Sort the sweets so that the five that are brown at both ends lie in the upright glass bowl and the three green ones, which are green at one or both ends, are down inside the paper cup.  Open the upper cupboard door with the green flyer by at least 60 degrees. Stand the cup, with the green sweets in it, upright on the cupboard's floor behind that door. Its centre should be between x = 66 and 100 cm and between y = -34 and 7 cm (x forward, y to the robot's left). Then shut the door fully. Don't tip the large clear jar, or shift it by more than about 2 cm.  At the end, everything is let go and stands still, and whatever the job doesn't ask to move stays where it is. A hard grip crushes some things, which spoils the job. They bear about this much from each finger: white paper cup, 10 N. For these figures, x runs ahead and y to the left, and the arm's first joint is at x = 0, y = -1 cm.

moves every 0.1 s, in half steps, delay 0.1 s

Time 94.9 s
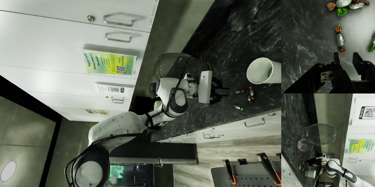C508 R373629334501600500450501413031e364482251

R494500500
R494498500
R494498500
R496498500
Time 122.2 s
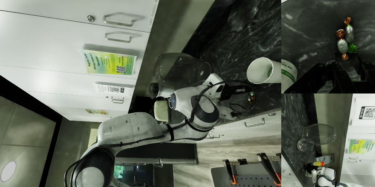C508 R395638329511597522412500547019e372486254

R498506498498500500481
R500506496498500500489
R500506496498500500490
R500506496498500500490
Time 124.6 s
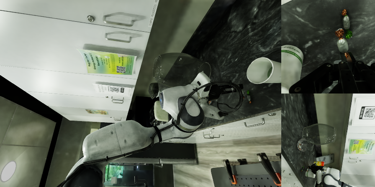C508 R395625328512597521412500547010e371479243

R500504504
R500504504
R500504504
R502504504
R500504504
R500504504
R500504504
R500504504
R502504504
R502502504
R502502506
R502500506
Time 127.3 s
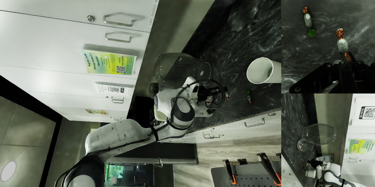C508 R373623337507597525405498532010e365479245

R437472512498490498490
R435472512498488496490
R423472515498486496490
R439476510498488496490
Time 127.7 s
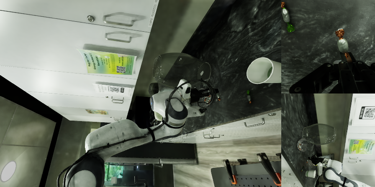C508 R362621340505597526403498525010e362479245

R435476512498490496490
R433476514498490496490
R423476519498490498490
R439480514498494498490
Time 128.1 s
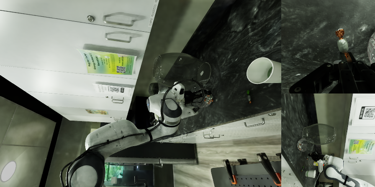C508 R351619343504596526402499517010e360479245

R435484514498496498490
R431488518498496498490
R419492521498496498490
R435496518
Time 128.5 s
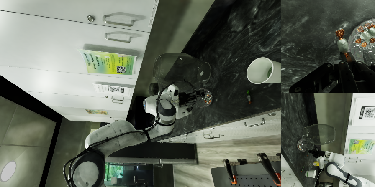C508 R340616346503596527401499513010e357479246

R433510520498498498490
R432520522498498498490
R438526522
R451544521
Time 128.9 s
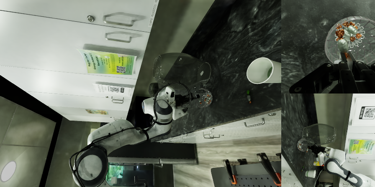C508 R329618349501596526401498510010e354481250

R465560520
R479564517
R485560515
R489540513
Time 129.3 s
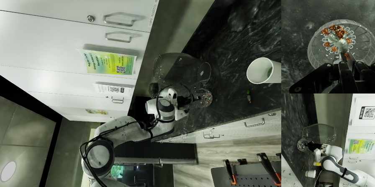C508 R324626350502597524401500510010e352485256

R495520512
R497506510504500498514
R499498508504500498511
R500496506504500498511
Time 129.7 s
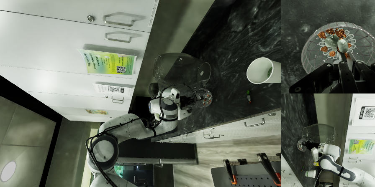C508 R323629351503597524401500510017e351487259

R500498504
hold
hold
hold
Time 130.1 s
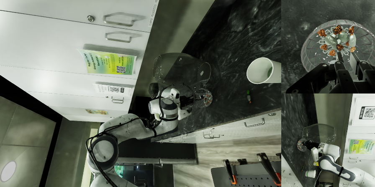C508 R323629352503597526401501510021e351487259

hold
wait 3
R506480496
R512458493
R541440479494504504500
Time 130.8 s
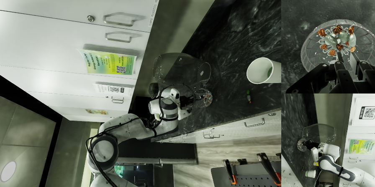C508 R323628352503596526401500511021e352486258

R569424460486506505500
R592440442476508506500
R601458430472508506500
R597476424469506508500
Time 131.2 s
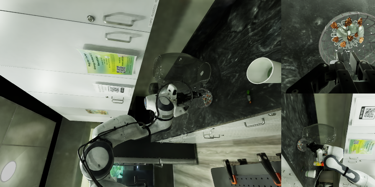C508 R334620350501598519402498518021e356483253

R562488438478502507500
R556496437477502511500
R556498435475504512500
R569500430473506516500
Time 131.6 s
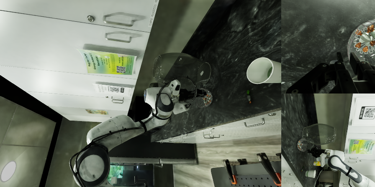C508 R345620344498600509403496523021e361481249

R552494445479502513500
R552498445479504515500
R550500441477504519500
R556504439475506520500
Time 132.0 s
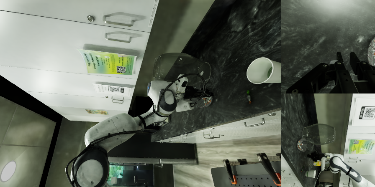C508 R356622337492600498404493529021e365481248

R568504444473506520510
R571504452471508520510
R573506459471508522508
R574504469469506518500
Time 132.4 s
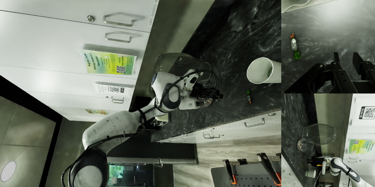C508 R369623329486598485407492536031e369482248

R576502477467506516500
R573498485467504512500
R549498493475500510500
R545504493477498509500
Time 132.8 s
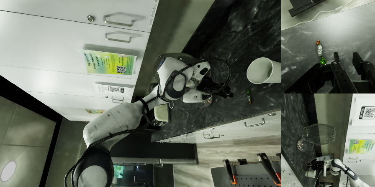C508 R381623325482594472409495542031e374485251

R539508488478498507500
R541508487478498507500
R537508488480500505500
R526504494484500505500
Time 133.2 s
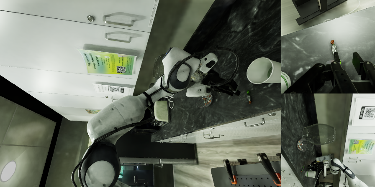C508 R388625323482591463410499543031e378489255

R512508493488500505500
R500510494492500505500
R495512492494500506500
R493512490494498504500
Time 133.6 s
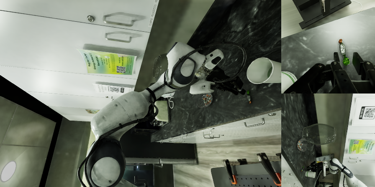C508 R391627322481590460410500543031e380492257

R493512490496498504500
R493512490
R493508492
R492504494
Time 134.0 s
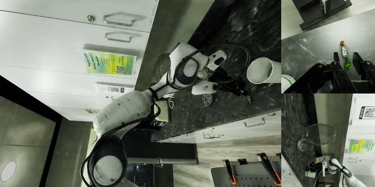C508 R391629320481589459410500543031e380493258

R492502497
R492500497
R492500497
R492500497
R492500497
R492498497
R494498498
R494498498
R496498498
R496498498
R496498498
R496498498
R496498498
hold
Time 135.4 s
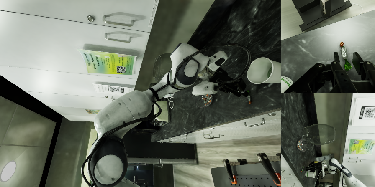C508 R390630320480589458409500542031e380493258

hold
hold
hold
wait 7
R498510496
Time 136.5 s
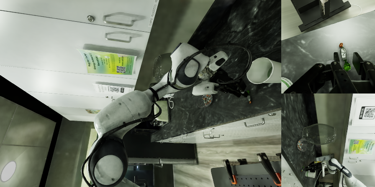C508 R390630320480589458409499543031e381493258

R495524490498500500500
R495532486
R495538488
R496540494
R500540496
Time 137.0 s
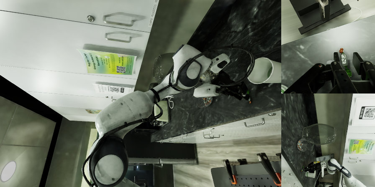C508 R388632317479587456409499542031e381494259

R504536502
R506532504
R508530506
R509530509
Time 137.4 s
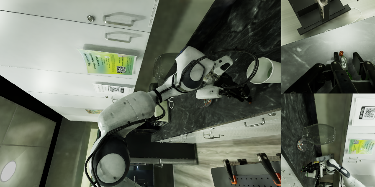C508 R387635316478587456409499542031e381495259

R509526509
R512522507
R512520507502502494469
R511518509502502494469
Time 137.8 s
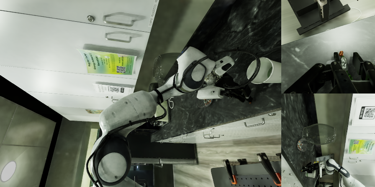C508 R387636316478588457410498543028e382495260

R510516507502500496471
R506512504500500496481
R506510502500500496487
R506510502500500496487
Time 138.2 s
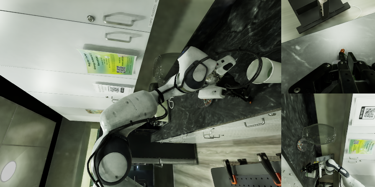C508 R388637317479588458410499543012e381495259

R506510502500500496487
R506510502
R506510502
R506510502
R506510502
R506488502
R506466502
R506438502
R504410502
R500418498
R494434494
R489456491
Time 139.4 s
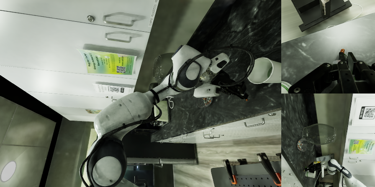C508 R390629318481589459409500543012e380492257

R485472487
R485480487
R485480487
R487480491
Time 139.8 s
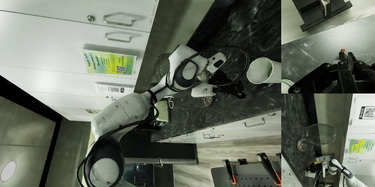C508 R389628318481589458409500542012e379491256

R490482493
R494488496
R498494498
hold
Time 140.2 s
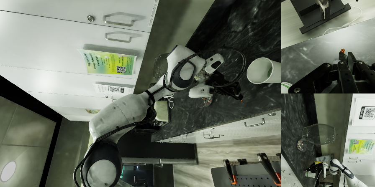C508 R388625317480588458410500543012e378490255

hold
R500504502
R500504502
R500504502
R500504504
R500504504
R500504504
R500504504
R502504502
R502504502
R502504502
R502504502
R502502504
R502502504
R502500504
R502500504
R508494505504492500490
R516488505506484500490
